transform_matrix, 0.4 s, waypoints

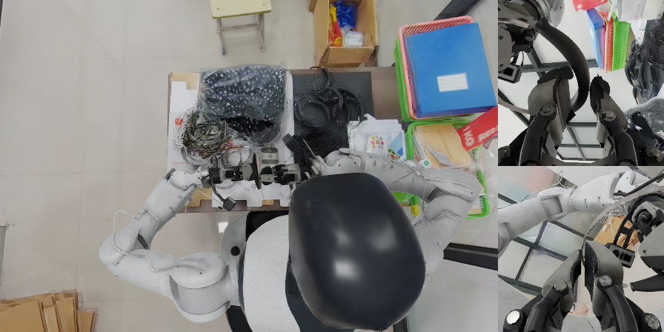R 255 68 305, -2 100 1, 51 1 -86, 3. L 292 89 189, -1 -100 8, 13 -8 -99, 17. Camera 141 121 1227, 16 -2 -99, -11 -99 0
right matrix: 0.861 0.508 -0.018 0.255 0.013 0.014 1.000 0.068 0.508 -0.861 0.006 0.305; gripper: 0.003
left matrix: -0.992 0.127 -0.014 0.292 0.004 -0.077 -0.997 0.089 -0.128 -0.989 0.075 0.189; gripper: 0.017

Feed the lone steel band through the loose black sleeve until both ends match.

right matrix: 0.881 0.473 -0.019 0.256 0.012 0.018 1.000 0.069 0.473 -0.881 0.010 0.303; gripper: 0.000
left matrix: -0.992 0.128 -0.015 0.292 0.005 -0.078 -0.997 0.089 -0.129 -0.989 0.076 0.190; gripper: 0.000
